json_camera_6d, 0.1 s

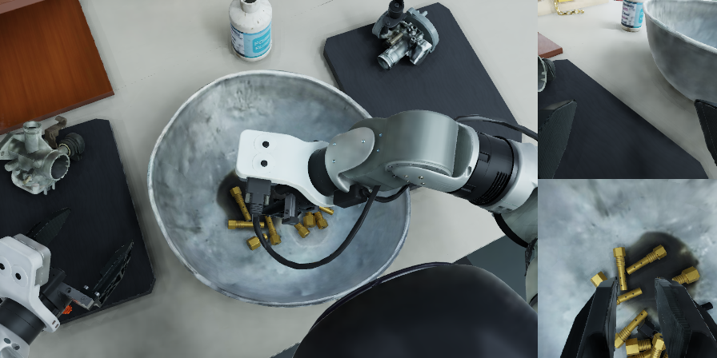R -6 23 658, -61 25 75, 8 -92 38, 25. L -190 57 636, 47 -70 53, 88 40 -25, 81. Camera 690, 0 -37 -93
{"right": {"position": [-0.006, 0.023, 0.658], "rotation": [-0.786, -0.291, -0.545, 0.081, -0.923, 0.377], "gripper": 0.025}, "left": {"position": [-0.190, 0.057, 0.636], "rotation": [0.035, -0.584, -0.811, 0.880, 0.403, -0.253], "gripper": 0.081}}

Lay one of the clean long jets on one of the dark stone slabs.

{"right": {"position": [-0.011, 0.030, 0.664], "rotation": [-0.824, -0.238, -0.514, 0.031, -0.925, 0.378], "gripper": 0.023}, "left": {"position": [-0.190, 0.057, 0.636], "rotation": [0.035, -0.584, -0.811, 0.880, 0.403, -0.253], "gripper": 0.081}}
